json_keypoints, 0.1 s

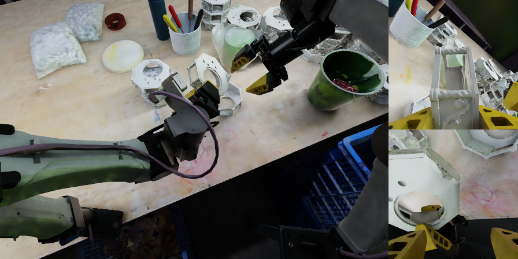R 369 -80 185, -18 68 -71, -43 -70 -56, 59. L 341 22 173, 98 -12 -15, 3 -67 74, 36. Camera 56 2 554, 40 7 -91, 9 -99 -3
{"right": {"points": [390.6, -161.2, 270.1, 386.3, -51.9, 206.9, 352.3, -107.2, 162.6]}, "left": {"points": [223.6, 37.2, 190.3, 342.1, 3.5, 193.6, 340.6, 41.4, 151.9]}}

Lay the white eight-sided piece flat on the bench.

{"right": {"points": [390.4, -158.5, 266.0, 383.8, -48.5, 204.5, 349.5, -102.8, 160.4]}, "left": {"points": [223.9, 35.4, 191.2, 341.9, 12.8, 183.2, 341.7, 25.9, 168.1]}}
